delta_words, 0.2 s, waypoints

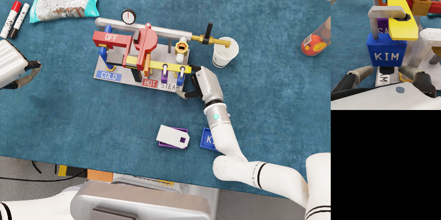R 40 700 248, -87 47 16, 15 -5 99, 44, tips -4 65 127, -3 130 133, -9 86 77, -27 85 72, -46 91 69. L -338 565 217, 15 98 14, 70 -20 68, 0, tips -2 84 129, 0 110 136, 10 86 85, 28 87 81, 46 93 78. Camera 755, -1 97 22, 100 1 0

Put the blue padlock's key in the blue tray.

R down 1 tipaway 0 close 44t500509498i500491498 L right 0 tipaway 0t500500500i500500500
